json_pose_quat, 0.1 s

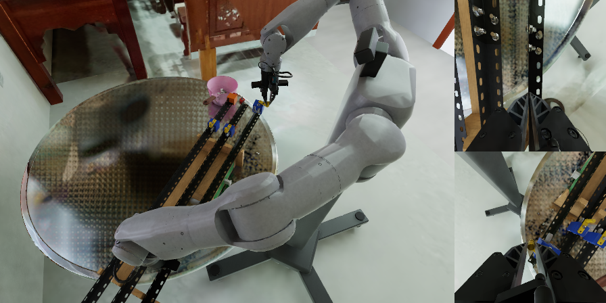R 314 -171 234, -8 12 -99, 87 49 -2, 11. L 389 527 103, -1 -6 -100, -100 -2 1, 2. Camera 120 640 940, 26 -56 -78, -91 -42 0
{"right": {"position": [0.314, -0.171, 0.234], "rotation": [0.066, -0.505, -0.860, -0.030], "gripper": 0.011}, "left": {"position": [0.389, 0.527, 0.103], "rotation": [0.023, 0.714, -0.699, 0.017], "gripper": 0.002}}

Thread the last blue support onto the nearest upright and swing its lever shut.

{"right": {"position": [0.318, -0.194, 0.233], "rotation": [0.063, -0.513, -0.856, -0.028], "gripper": 0.000}, "left": {"position": [0.389, 0.528, 0.103], "gripper": 0.000}}
